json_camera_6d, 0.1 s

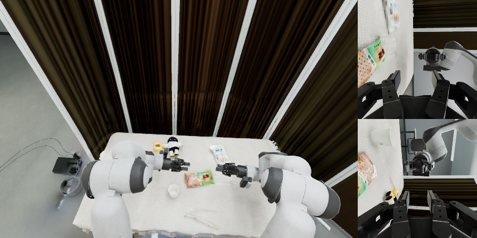R 250 303 1059, -98 -13 15, -1 -70 -71, 32. L 49 301 1077, 98 16 12, 20 -68 -71, 52. Camera 1150, 3 -70 -72
{"right": {"position": [0.250, 0.303, 1.059], "rotation": [-0.198, 0.699, -0.688, -0.011, -0.703, -0.711], "gripper": 0.032}, "left": {"position": [0.049, 0.301, 1.077], "rotation": [0.033, -0.717, 0.696, 0.203, -0.677, -0.707], "gripper": 0.052}}

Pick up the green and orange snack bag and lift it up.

{"right": {"position": [0.265, 0.310, 1.079], "rotation": [-0.111, 0.717, -0.688, -0.097, -0.697, -0.711], "gripper": 0.056}, "left": {"position": [0.055, 0.315, 1.080], "rotation": [0.010, -0.696, 0.718, 0.418, -0.650, -0.635], "gripper": 0.011}}
